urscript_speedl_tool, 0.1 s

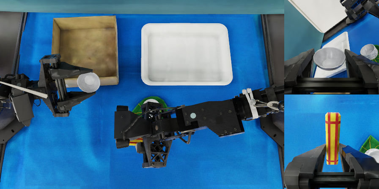R -7 668 69, -45 89 -9, -2 9 100, 20. L -130 586 204, 100 0 10, 8 65 -76, 53. Camera 798, 0 96 28, 100 0 0

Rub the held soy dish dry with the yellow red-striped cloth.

speedl(in_tool([-0.036, -0.012, 0.073, -0.05, -0.34, -0.05]), a=5) # right
rq_move(255) # right
speedl(in_tool([0.001, 0.000, -0.003, 0.02, 0.03, -0.84]), a=5) # left
rq_move(209) # left
